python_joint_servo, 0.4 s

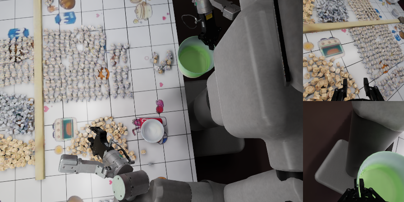R joints -19 113 -59 -132 -9 -32 6, 4 -213 136, -23 71 -66, 90 41 13, 3. L joints -11 17 12 -107 -58 68 12, 473 67 152, 53 -58 -63, -38 -82 43, 35. Camera 274 110 898, -2 -18 -98, -99 12 0
right.servo_j([-0.332, 1.972, -1.027, -2.300, -0.156, -0.555, 0.109])
right.gripper.move(0.003)
left.servo_j([-0.199, 0.300, 0.208, -1.867, -1.008, 1.182, 0.202])
left.gripper.move(0.035)

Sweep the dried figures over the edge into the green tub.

right.servo_j([-0.382, 1.809, -1.210, -2.079, -0.347, -0.571, -0.063])
right.gripper.move(0.000)
left.servo_j([-0.543, 0.387, 0.660, -1.506, -1.899, 1.189, 0.523])
left.gripper.move(0.011)
